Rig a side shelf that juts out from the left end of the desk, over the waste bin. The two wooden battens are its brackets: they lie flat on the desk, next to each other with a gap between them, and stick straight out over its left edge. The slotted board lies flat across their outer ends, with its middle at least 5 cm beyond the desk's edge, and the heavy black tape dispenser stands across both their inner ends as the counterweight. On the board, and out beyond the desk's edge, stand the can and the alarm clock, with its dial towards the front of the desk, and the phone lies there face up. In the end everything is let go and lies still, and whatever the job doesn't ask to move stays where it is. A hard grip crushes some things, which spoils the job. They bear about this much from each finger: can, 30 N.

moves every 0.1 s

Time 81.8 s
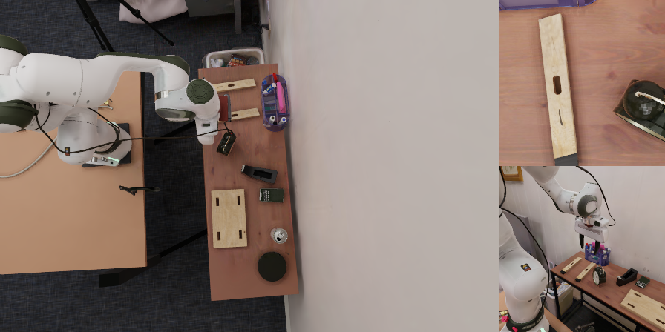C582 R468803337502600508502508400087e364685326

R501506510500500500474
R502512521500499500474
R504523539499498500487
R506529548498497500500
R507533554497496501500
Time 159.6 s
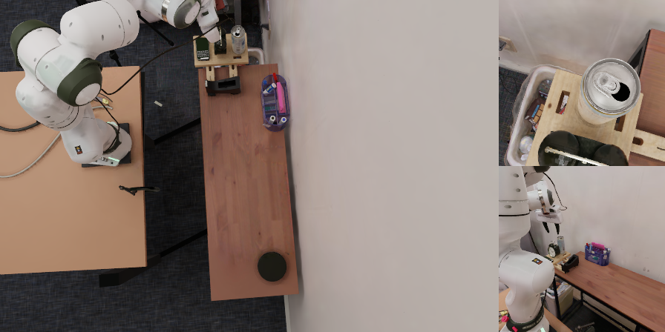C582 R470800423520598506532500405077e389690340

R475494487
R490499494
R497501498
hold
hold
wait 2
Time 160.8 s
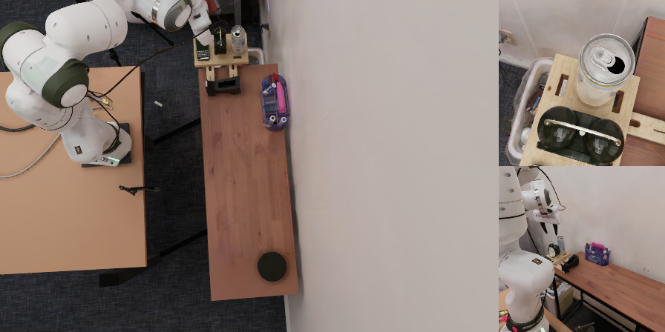C582 R466799421519598507532500405077e384688338

hold
hold
hold
hold
hold
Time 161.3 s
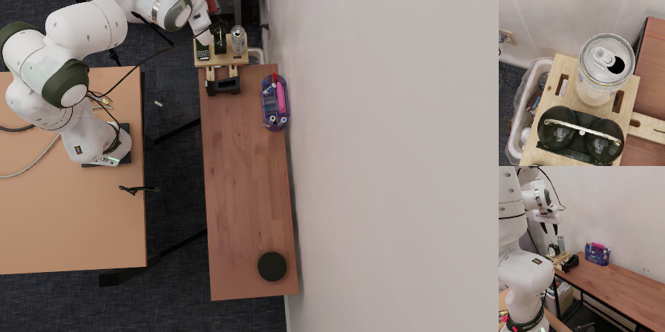C582 R466799421519598507532500405077e384688338

done
